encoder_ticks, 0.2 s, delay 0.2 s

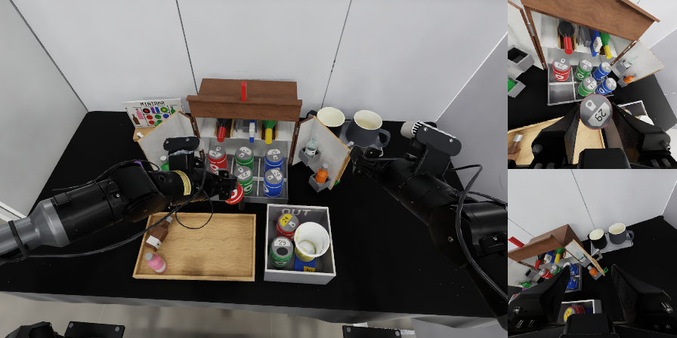R joints 7 59 -47 0 25 23, 323 -271 247, 85 11 -51, -9 -93 -35, 70. L joints -48 85 -63 14 28 -50, 311 25 173, 54 -43 -72, -21 -90 38, 50. Camera 21 -49 638, 57 1 -82, 2 -100 0
2123,2723,1512,2053,2333,2307,70,1503,3012,1336,2202,2367,1477,50

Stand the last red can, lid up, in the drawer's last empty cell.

2016,2700,1472,2031,2504,2135,70,1519,3106,1254,2378,2513,1404,46
